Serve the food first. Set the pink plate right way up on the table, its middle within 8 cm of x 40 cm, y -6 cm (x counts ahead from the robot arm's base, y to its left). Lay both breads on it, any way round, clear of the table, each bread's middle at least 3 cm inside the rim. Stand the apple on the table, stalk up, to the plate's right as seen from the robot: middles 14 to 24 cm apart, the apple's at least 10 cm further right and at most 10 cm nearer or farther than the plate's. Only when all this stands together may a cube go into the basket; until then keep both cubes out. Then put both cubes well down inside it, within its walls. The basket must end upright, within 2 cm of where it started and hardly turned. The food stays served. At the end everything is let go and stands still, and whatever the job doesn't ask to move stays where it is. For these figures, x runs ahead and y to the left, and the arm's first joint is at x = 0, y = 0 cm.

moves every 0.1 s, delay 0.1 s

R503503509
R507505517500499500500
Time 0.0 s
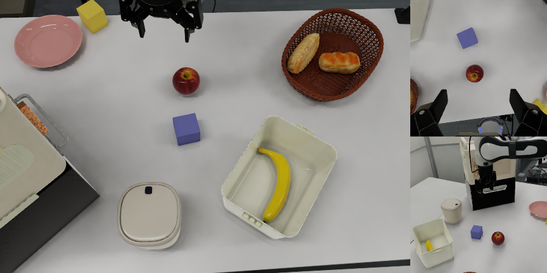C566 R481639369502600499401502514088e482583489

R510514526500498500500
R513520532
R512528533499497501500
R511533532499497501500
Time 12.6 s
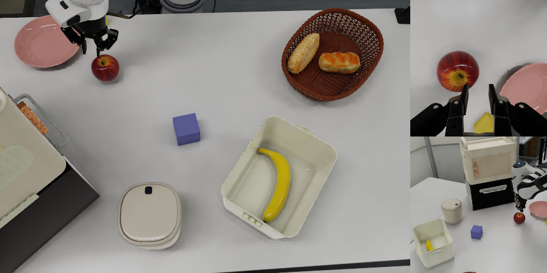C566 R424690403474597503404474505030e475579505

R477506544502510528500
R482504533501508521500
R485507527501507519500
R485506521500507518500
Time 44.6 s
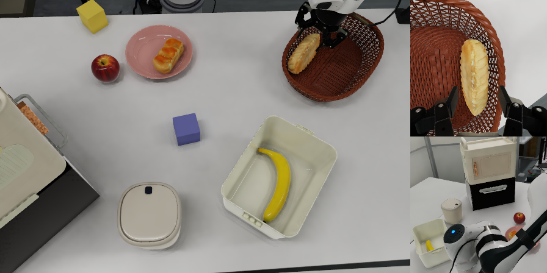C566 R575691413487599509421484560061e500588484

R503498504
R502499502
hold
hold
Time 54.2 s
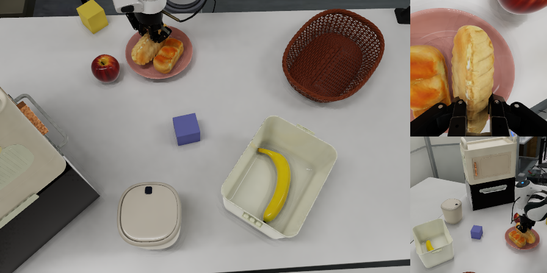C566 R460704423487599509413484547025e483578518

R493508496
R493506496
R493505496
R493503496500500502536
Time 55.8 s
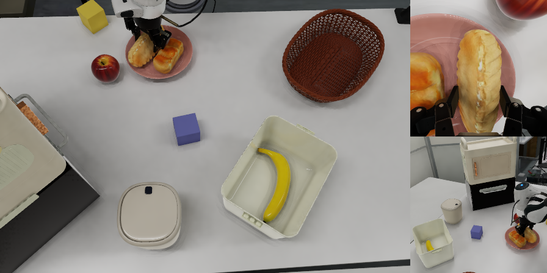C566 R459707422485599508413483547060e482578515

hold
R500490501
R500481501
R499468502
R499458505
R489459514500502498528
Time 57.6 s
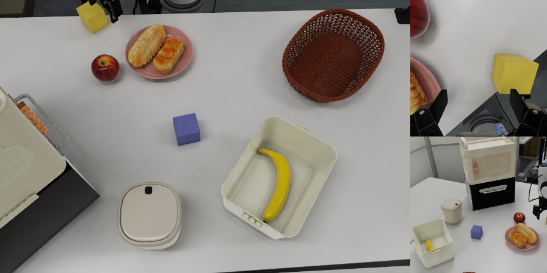C566 R427693439495600506426492567088e481579532

R485504517495503496500
R487505514495502496500
R488505513495502496500
R489505512495501496500
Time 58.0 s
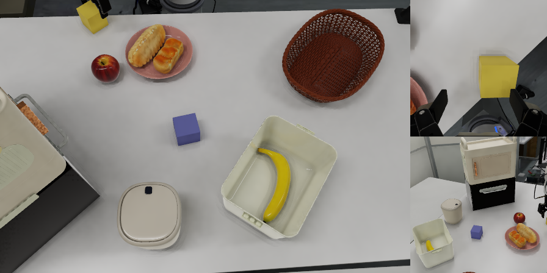C566 R421694444498600504430495571088e481579533

R491506510496500497500
R493506508496499498500
R495507506497498498500
R495507506497498498500
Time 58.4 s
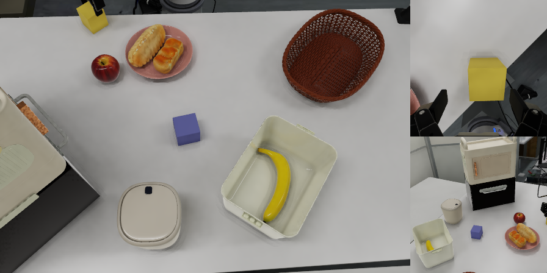C566 R417695447499600503432498573088e480579533

R495507506498498498500
R494507506498498498500
R496506505498498499500
R497504503498498499500
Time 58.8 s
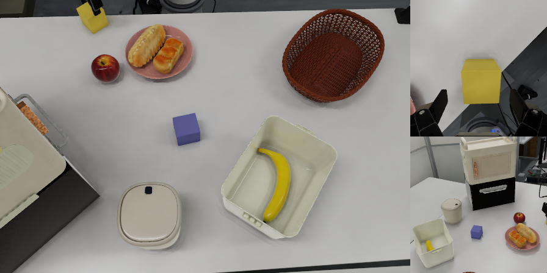C566 R415696448500600502432498573088e480579533

R499503502498498499500
R500502502498497499500
R500502502497497499500
R500502502497498499500
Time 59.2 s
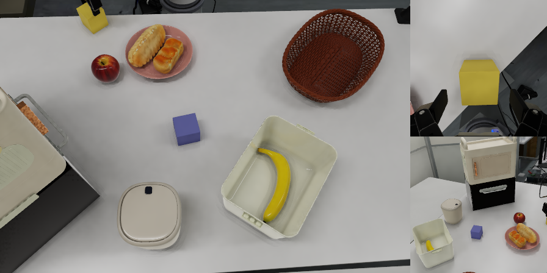C566 R414697448500600502432498573088e480579532

R501502502
R502501501
R503500500
R503499499
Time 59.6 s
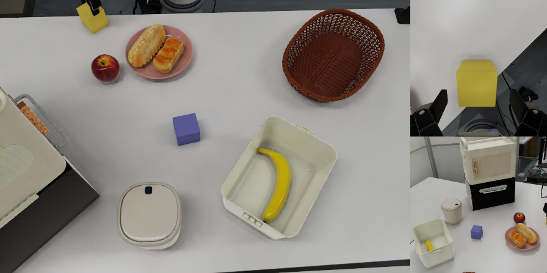C566 R414698449501600501431500572088e480579533

R503499499
R502498499
R502498500
R501498500
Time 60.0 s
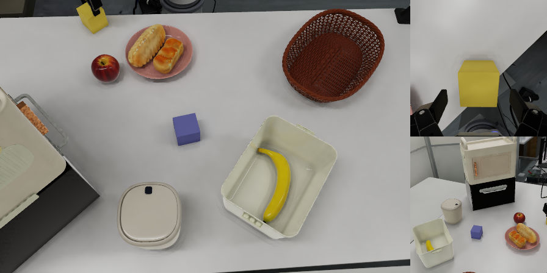C566 R414698449501600500431500572088e480579533

hold
hold
hold
hold
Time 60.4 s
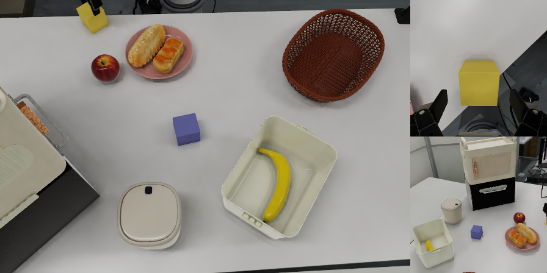C566 R414697449501600500431501572088e480579533

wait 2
R500509501
R500517501
R500526500
R498533499
R497531499
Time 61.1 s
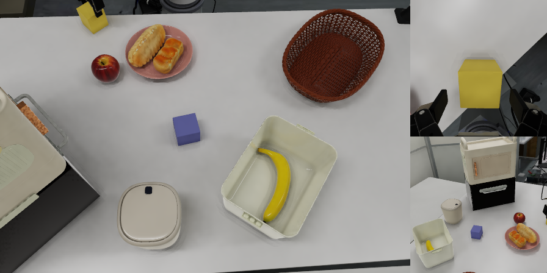C566 R416701449501600499431501572088e480579532

R495527499
R494519499
R494513499
R494508499501500500460
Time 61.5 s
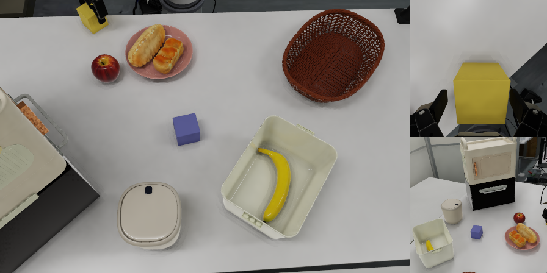C566 R416707449501600500431501572088e478579528

R495506498501500500460
R495505498500500500460
R495504498500500500460
R495504498500500500460
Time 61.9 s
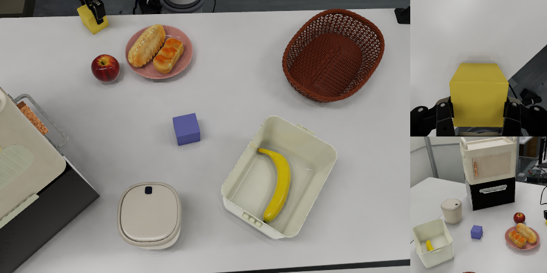C566 R416708449501600500431500572058e478578527

R496504499501500500460
R497498498501499500460
R497492498
R498480499
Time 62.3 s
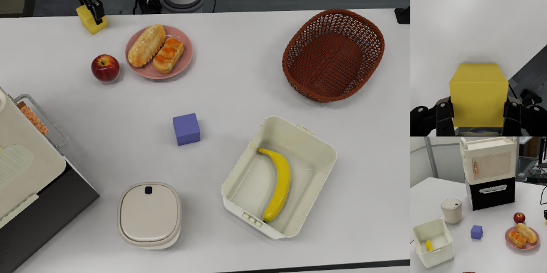C566 R415708449500600500431500573058e477578527

R499468499
R501463501
R503461502
R505469503
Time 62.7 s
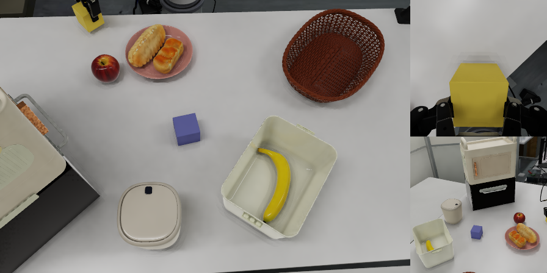C566 R413703448500600500432500573058e478579528

R506478504
R507486504
R506490504
R506491504
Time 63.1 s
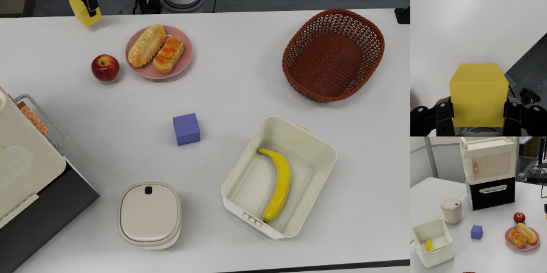C566 R413698448500600499432501573058e480579532

R505492503
R502493502
R501496501
hold
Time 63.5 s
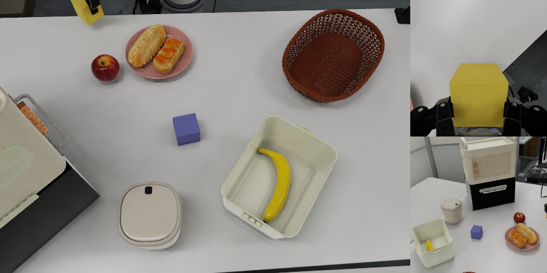C566 R415696449501600500430500572058e480579533

hold
hold
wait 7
R508495498
R516489495
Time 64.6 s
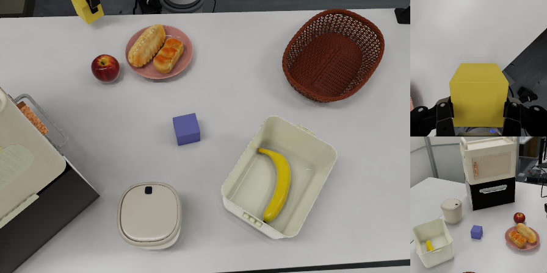C566 R415696449500600501430500572058e481579534

R528482492500499500490
R536476490499498500490
R542475489498497500490
R546476489497498499490
